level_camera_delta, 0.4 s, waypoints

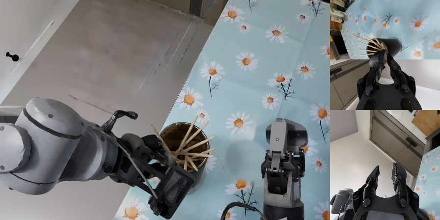R 174 441 186, 1 -40 92, 55 77 33, 35. L 0 569 162, 62 77 11, -50 51 -70, 4. Camera 757, 0 90 43, 100 0 0

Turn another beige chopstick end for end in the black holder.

R500500500500500500501 L457388494480496503496
